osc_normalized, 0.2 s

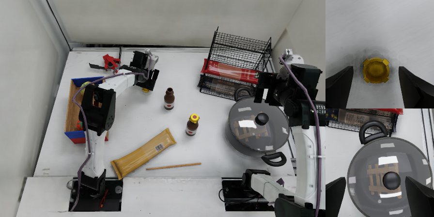R 268 -327 309, 78 -10 -61, -10 -99 2, 79. L 497 120 39, 53 -25 -81, -42 -91 1, 62. Camera -155 46 951, 49 -1 -87, 0 -100 1

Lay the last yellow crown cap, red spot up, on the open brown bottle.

[0.000, 0.000, 0.000, 0.000, 0.000, 0.000, -0.82, -0.003, -0.001, 0.001, 0.000, 0.000, 0.000, -0.43]
